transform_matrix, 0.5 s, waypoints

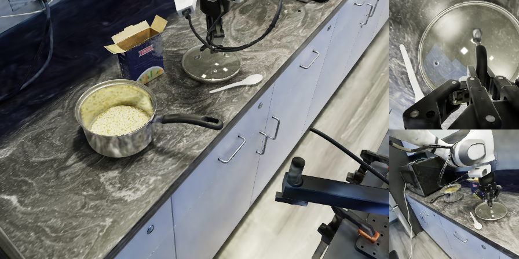R 673 -110 62, -1 0 -100, 68 -74 0, 14. Camera 226 634 699, 38 -55 -75, -83 -56 0
matrix: 0.738 0.675 -0.006 0.673 0.675 -0.738 -0.004 -0.110 -0.007 -0.001 -1.000 0.062; gripper: 0.014

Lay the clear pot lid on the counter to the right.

matrix: 0.739 0.674 -0.001 0.680 0.674 -0.739 -0.003 -0.110 -0.003 0.002 -1.000 0.061; gripper: 0.000
